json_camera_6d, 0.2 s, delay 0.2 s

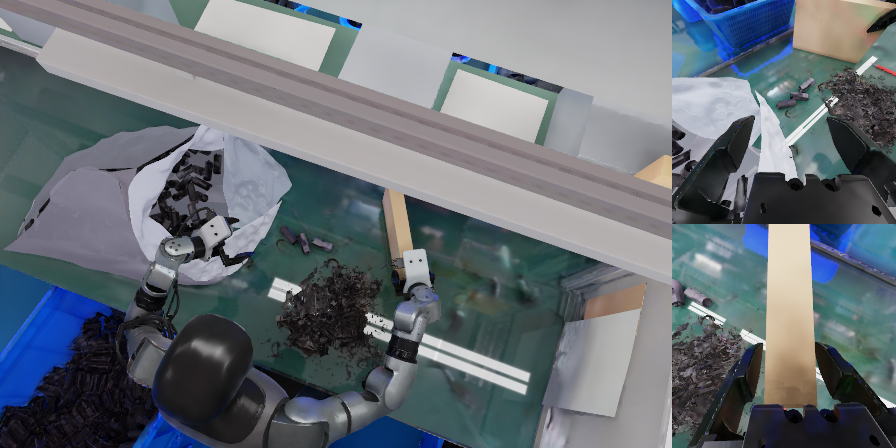R 169 112 1088, -7 -33 94, 99 -11 4, 55. L -216 32 1069, 73 -16 66, 45 85 -28, 82. Camera 1181, -1 -30 -95
{"right": {"position": [0.169, 0.112, 1.088], "rotation": [-0.087, -0.937, -0.339, 0.994, -0.105, 0.036], "gripper": 0.055}, "left": {"position": [-0.216, 0.032, 1.069], "rotation": [0.515, -0.501, -0.696, 0.445, 0.850, -0.282], "gripper": 0.082}}

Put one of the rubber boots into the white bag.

{"right": {"position": [0.169, 0.115, 1.059], "rotation": [-0.090, -0.931, -0.354, 0.993, -0.109, 0.034], "gripper": 0.082}, "left": {"position": [-0.098, 0.031, 1.125], "rotation": [0.632, -0.417, -0.654, 0.285, 0.909, -0.304], "gripper": 0.074}}
